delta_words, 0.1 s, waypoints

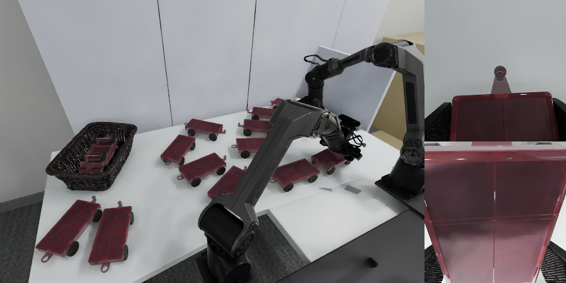R 451 520 885, 27 95 13, -15 -9 98, 74. L 485 532 679, 60 71 35, 50 1 -87, 79. Camera 569, 0 58 81, 100 0 0

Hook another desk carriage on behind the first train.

R right 3 up 23 near 3 cw 4 tipleft 1 close 12 L right 1 up 2 near 1 tipaway 0 close 18
